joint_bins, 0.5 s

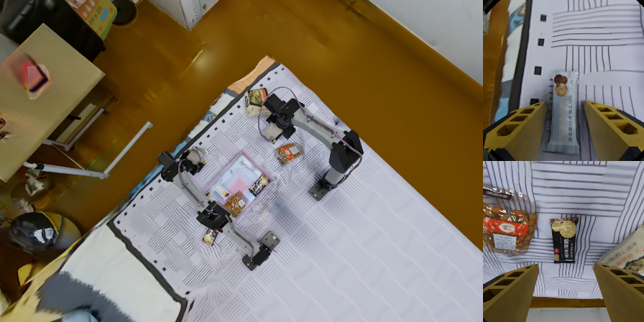R joints -1 109 86 -67 0 -94, 354 -234 95, 0 0 -100, 100 6 0, 77. L joints 1 157 142 -70 35 86, 537 140 17, 8 -58 -81, -100 -6 -6, 54. Camera 281 84 1085, 9 -8 -99, -70 -71 0

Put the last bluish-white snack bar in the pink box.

128 128 128 128 128 128 212 128 129 128 128 128 128 72
